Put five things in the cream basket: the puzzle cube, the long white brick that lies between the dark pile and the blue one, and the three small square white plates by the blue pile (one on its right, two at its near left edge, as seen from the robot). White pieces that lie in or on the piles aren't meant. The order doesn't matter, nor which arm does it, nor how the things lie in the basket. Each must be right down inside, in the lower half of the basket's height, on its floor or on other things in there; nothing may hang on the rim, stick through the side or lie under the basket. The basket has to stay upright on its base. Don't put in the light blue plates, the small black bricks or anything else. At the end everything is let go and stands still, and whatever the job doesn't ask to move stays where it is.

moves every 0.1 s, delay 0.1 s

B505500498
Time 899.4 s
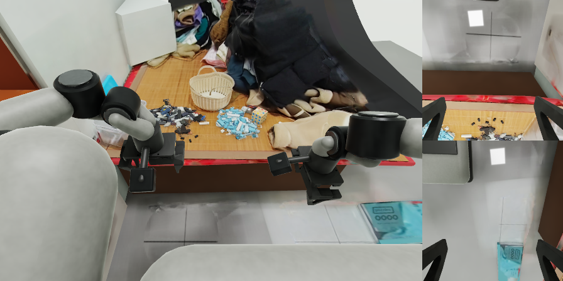C546 R555617321499600502498498600089e612530269 L465606326500600503400500496089e405543265

R503500502 B510500500
R503499503 B514500500
R502499502 B518500500
R502500502 B519501501
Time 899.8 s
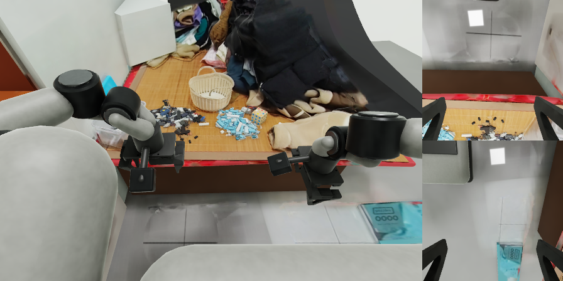C546 R554616318499600502497498600089e611529266 L464605322500600503400500495089e405542261

R502500502 B519501501
B519501501
B519501501
B519501501
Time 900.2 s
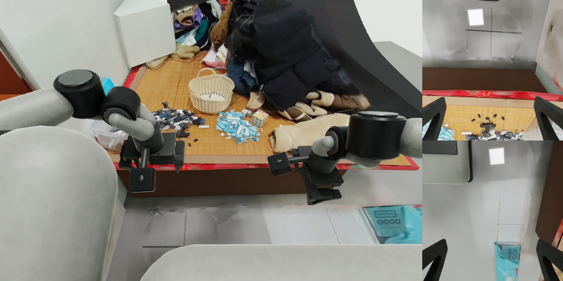C546 R556616319499600502497498600089e613529268 L465605324500600503400500495089e407542262

B519501501
B519501501
B519501501
B519501501
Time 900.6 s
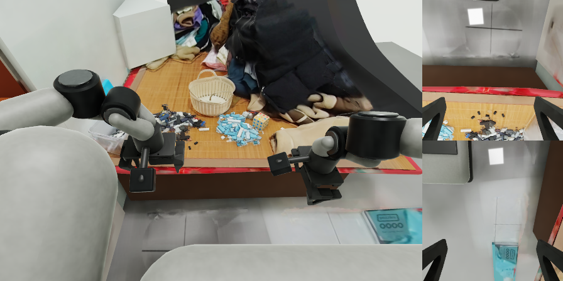C546 R558616320499600502497498600089e614529267 L467605324500600503400500495089e408543263

B519501501
B519501501
B519501501
B519501501
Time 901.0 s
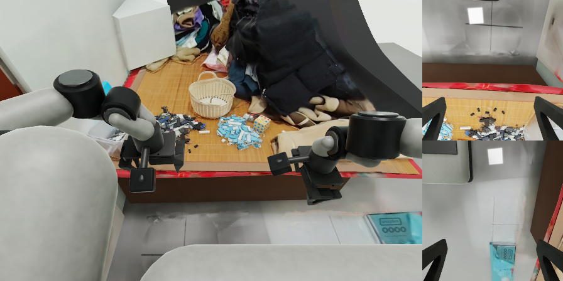C546 R556617320499600502498498600089e613530268 L466606325500600503400500496089e407543264

B519501501
B519501501
B519501501
B519501501
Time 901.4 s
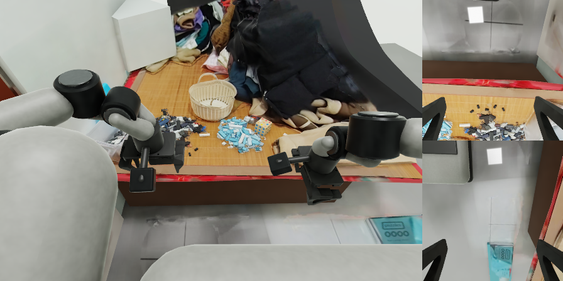C546 R559615320499600502498498600089e616528267 L468604324500600503400500495089e409541263

B519501501
B519501501
B519501501
B519501501
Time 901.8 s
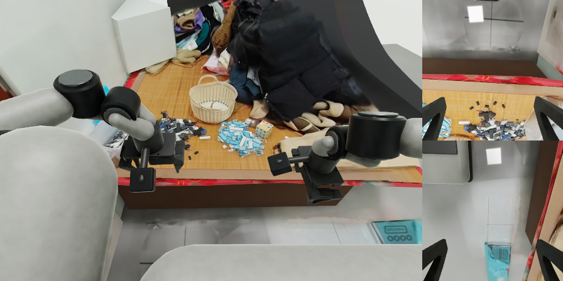C546 R559616317499600502497498600089e616529266 L469605321500600503400500494089e410543259

B519501501
B519501501
B519501501
B519501501
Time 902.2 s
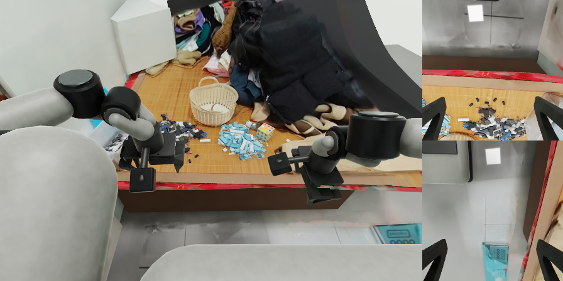C546 R559618325499600502497498600089e616531273 L468607329500600503400500495089e409544267

B519501501
B519501501
B519501501
B519501501
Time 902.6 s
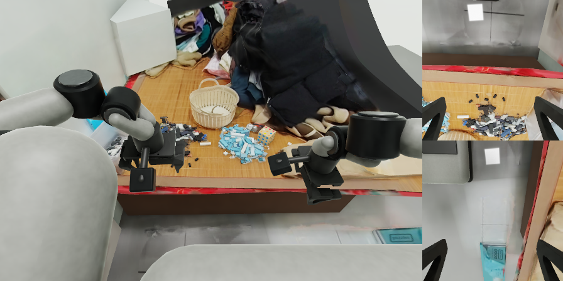C545 R557614322499600502497498600089e613527270 L466603326500600503400500495089e407541265

B519501501
B519501501
B519502501
B519502501
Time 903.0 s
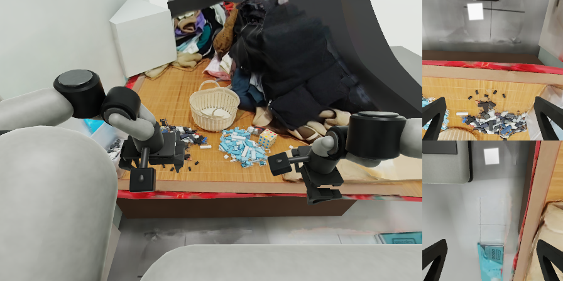C546 R557615321499600502497498600089e614528269 L466604325500600503400500495089e407541264

B519501501
B519501501
B519501501
B520501501
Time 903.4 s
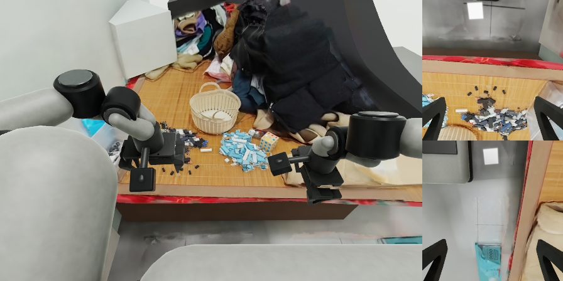C546 R558615322499600502497498600089e615528270 L468604326500600503400500495089e409542264

B520501501
B520501501
B519501501
B519501501
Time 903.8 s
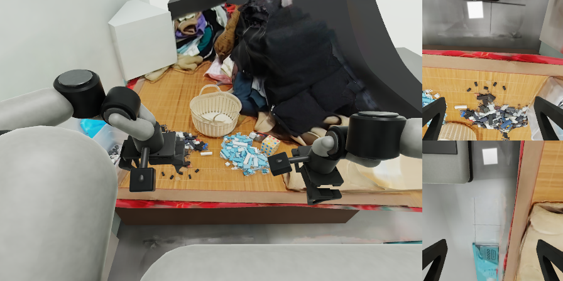C546 R558614325499600502497498600089e615527273 L467603329500600503400500495089e409541267

B519501501
B519501501
B519501501
B519501501
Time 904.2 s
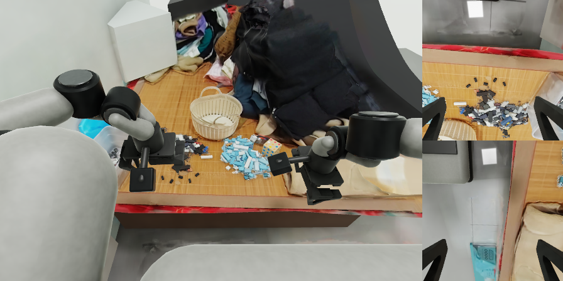C546 R558617321499600502497498600089e615530269 L467606325500600503400500495089e409543263

B519501501
B519501501
B519501501
B519501501
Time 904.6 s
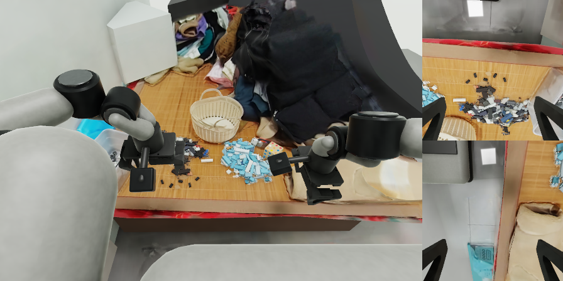C546 R559615324499600502498498600089e615528271 L468604328500600503400500495089e409541267

B519501501
B519501501
B519501501
B519501501
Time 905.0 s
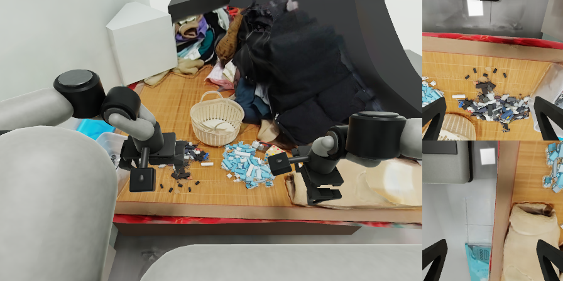C546 R559614323499600502497498600089e616527271 L468603327500600503400500495089e409540265

B519501501
B519502501
B519502501
B519501501
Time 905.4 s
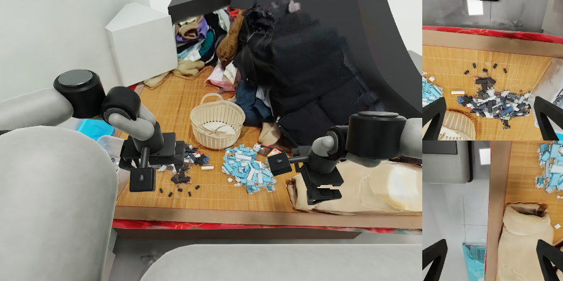C546 R559615322499600502498498600089e615528270 L468604327500600503400500496089e409542266

B519501501
B519501501
B519501501
B519501501
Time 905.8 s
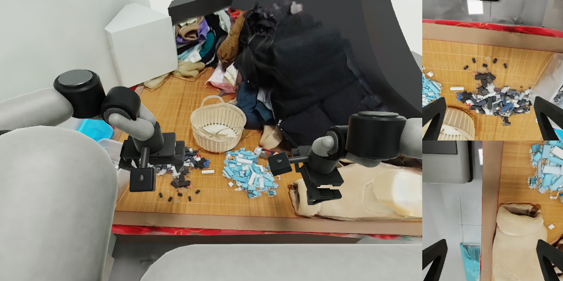C545 R558615323499600502497498600089e615528271 L468604327500600503400500495089e409542265

B519501501
B519501501
B519501501
B519501501
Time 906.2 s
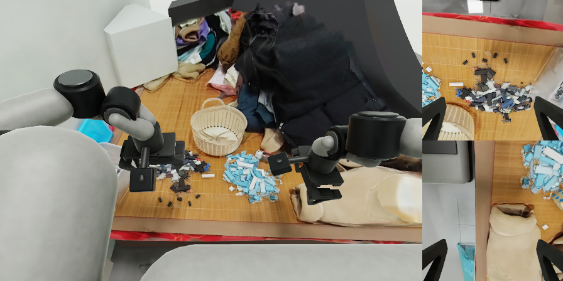C546 R556616324499600502497498600089e613529272 L465605328500600503400500495089e406542266

B519501501
B519501501
B519501501
B519501501
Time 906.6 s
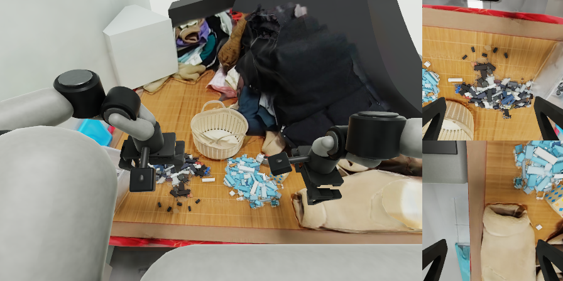C546 R556616322499600502498498600089e612529269 L466605327500600503400500496089e406542266

B519501501
B519501501
B519501501
B519501501
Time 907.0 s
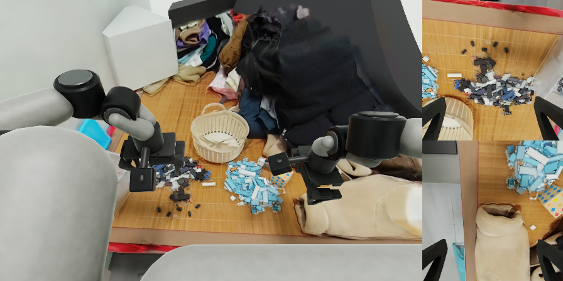C546 R559616322499600502498498600089e616529269 L469605327500600503400500496089e409542266

B519501501
B519501501
B519501501
B519501501
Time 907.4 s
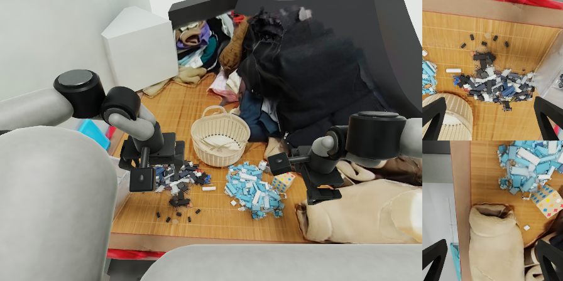C546 R559613322499600502496498600089e616526271 L468602326500600503400500494089e410540264

B519501501
B520501501
B520502501
B520502501
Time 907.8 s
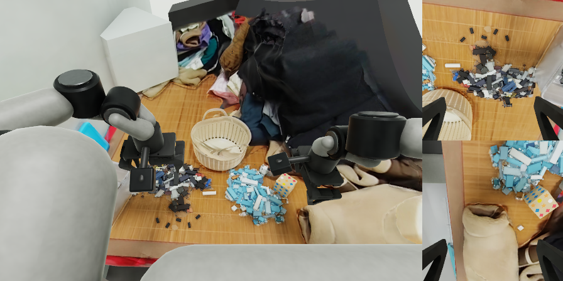C546 R557618324499600502497498600089e614531272 L467607328500600503400500495089e408545266

B519501501
B519501501
B519501501
B514501501
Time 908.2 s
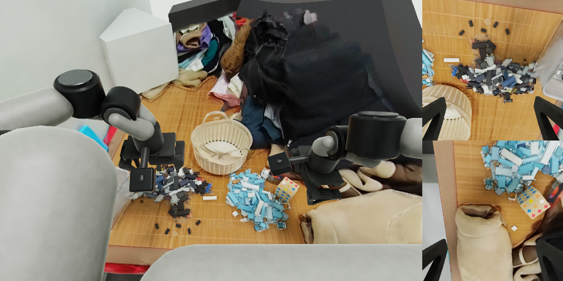C545 R558618319499600502497498600089e615531267 L468607323500600503400500495089e409544261

B509501501
hold
hold
hold
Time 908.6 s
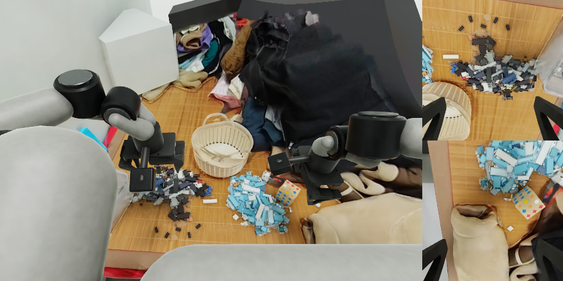C545 R558615321499600502498498600089e614529270 L467604326500600503400500496089e408540265

hold
R485503504500500500492 L493487500
R470506509500500500492 L485474500
R455508513499498501486 L477459502
R451509513499497501490 L473454502
R450510514499498501485e468521541 L471452502
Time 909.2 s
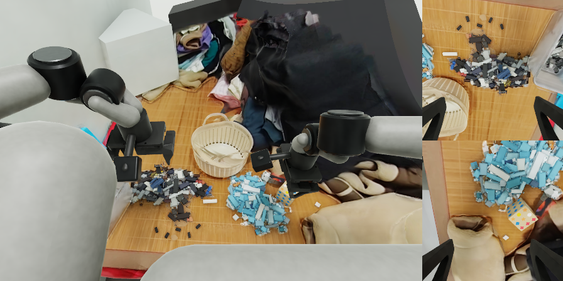C545 R547617326500600501499499600073e608535280 L462593326501600502400501496089e408529262

R449509513500498501491e464518538 L471452502
R450508514500498500485 L472452502
R450507514500498501490 L473452502
R451508512499498501485 L477459501
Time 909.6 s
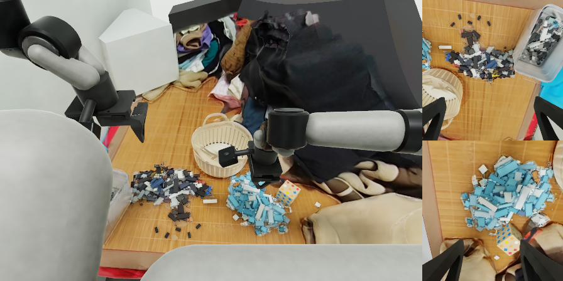C545 R529621332500600501498499600053e595544294 L451575326501600502400501496089e410514257

R451509512499498501491 L481467501
R450509513499498500486 L490483500
R450508512499498501491 L496494501
R454506510500498501488
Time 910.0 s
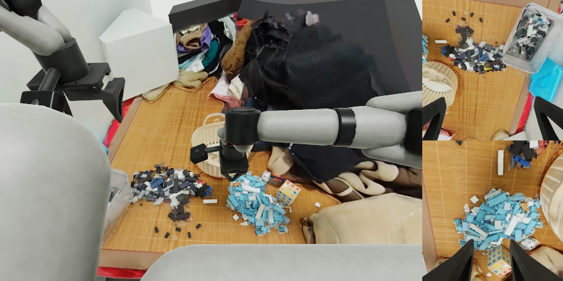C545 R511625338500600500496500600033e579549303 L445564327500600503400500495089e411509255

R460507508500499501493
R476504504
R489500500
R498499499
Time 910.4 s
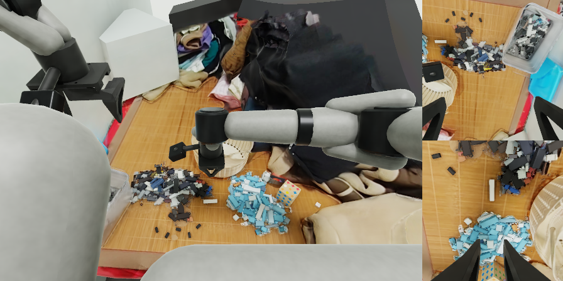C545 R499627342500600500496500600023e567552307 L445564327500600503400500495089e411509254

hold
hold
R499507500e500507500 L500506500e500506500
R500514500e500514500 L500514500e500514500
R499519497e500518501 L500515503e500519500
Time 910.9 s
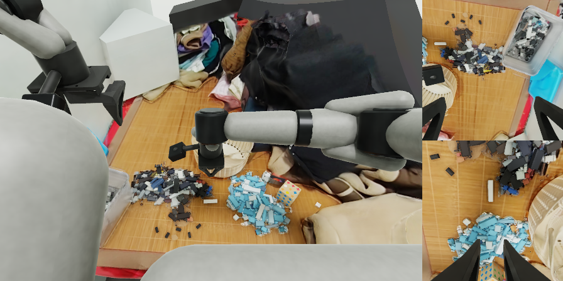C545 R499628342500600501496499600023e567554307 L445566326500600501400500495089e411510254

R499521498e500521501 L499517503e500523500
R500522499e500522501 L499522501e500523500
R500522500e500522501 L499522501e500523500
R500522500e500521501 L499522501e500522500
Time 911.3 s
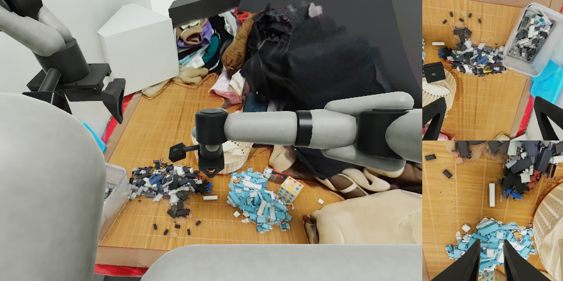C545 R498629342499600500496500600023e566554307 L444565327500600503400500496089e410511255

R500522499e500521501 L499522501e500522500
R499521499e500521501 L499522501e500522500
R499522499e500522501 L499523501e500522500
R500522499e500522501 L499523501e500522500
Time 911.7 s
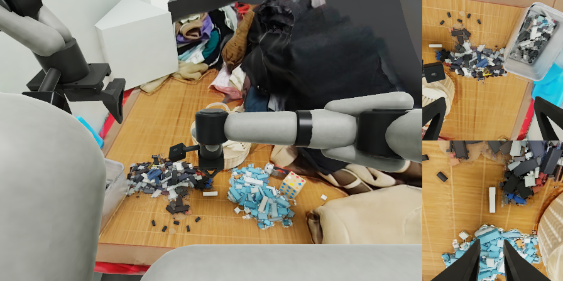C546 R501630341499600499497501600023e569555306 L447565326500600503400500497089e413511254

R500522499e500522501 L499523501e500522500
R500522499e500522501 L499523501e500523500
R500522499e500522501 L499523501e500523500
R500522499e500522501 L499523500e500522500
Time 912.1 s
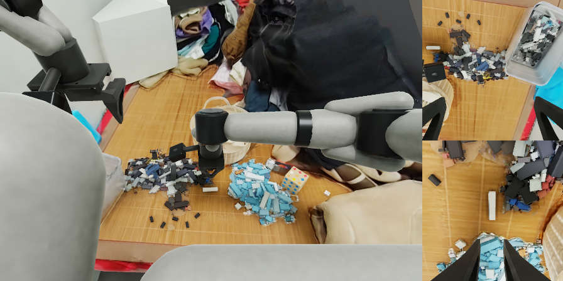C546 R494627339499600499495501600023e562552305 L440563323500600503400500495089e407509251

R500522500e500522501 L498523500e500522500
R500522500e500522501 L498523500e500522500
R500522500e500521501 L499523501e500522500
R500515500e500515501 L499517500e500516500
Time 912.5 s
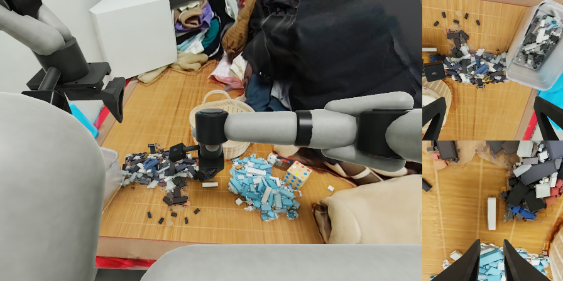C545 R501631343499600499496501600023e569555309 L448566328500600503400500496089e414511256

R499509499e500509501 L499511500e500510500
R499506499e500505501 L499507500e500506500
R500504499e500504501 L500504501e500506500
R500505499e500505501 L500504501e500507500
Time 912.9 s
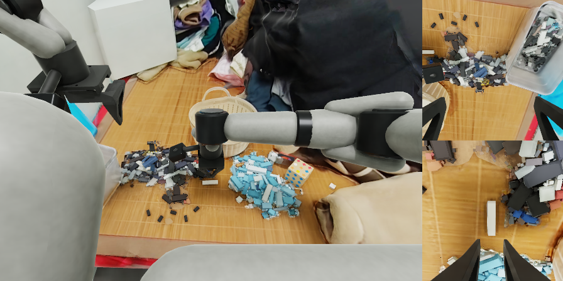C546 R498627338499600500495500600023e566552304 L444563323499600503400499495089e411509250

R500506499e500506501 L500506501e500507501
R500504500e500504501 L499505501e500505501
R500504499e500504501 L499504501e500505500
R500504499e500504501 L499504501e500505500
